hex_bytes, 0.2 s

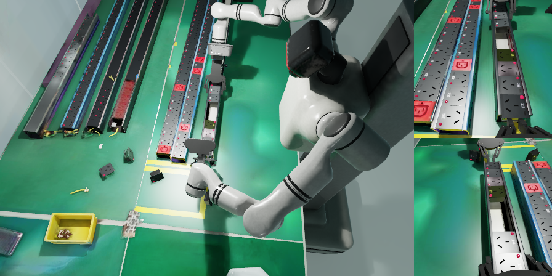R 32 944 809, -7 82 -57, -99 0 12, 61. L -8 961 476, 7 79 62, 99 1 -12, 12. Camera 1014, 0 86 51, 100 0 0

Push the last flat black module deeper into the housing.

800800800800800800AB383A7F8827800800800D23
